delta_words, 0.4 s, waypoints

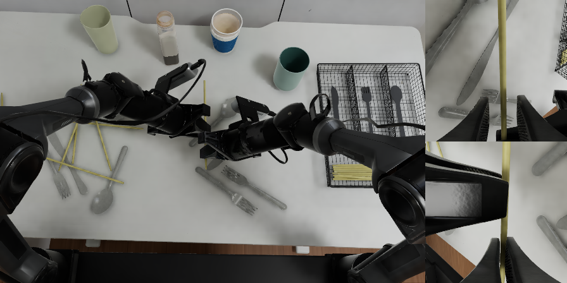R 4 741 238, -68 73 1, 73 68 4, 3. L -9 734 286, 68 73 -1, 73 -68 -1, 21. Camera 845, 2 94 33, 100 -2 0

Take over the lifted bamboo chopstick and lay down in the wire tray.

R right 66 down 4 near 4 tipnear 5 cw 11 tipright 4 close 3 L left 58 up 14 near 10 tipnear 4 ccw 10 tipleft 5 open 1
